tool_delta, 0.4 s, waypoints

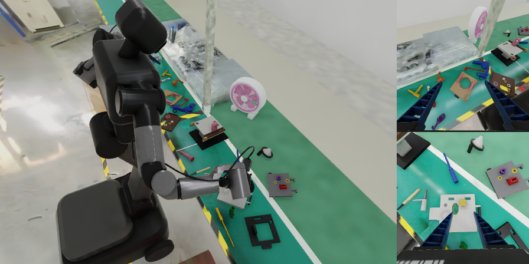R 203 991 603, 19 87 46, 92 0 -38, 51. L -234 844 1335, 80 59 3, 4 0 -100, 101. Camera 1081, 1 73 69, 100 -1 0

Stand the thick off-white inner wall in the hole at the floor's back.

R502499519501500500499
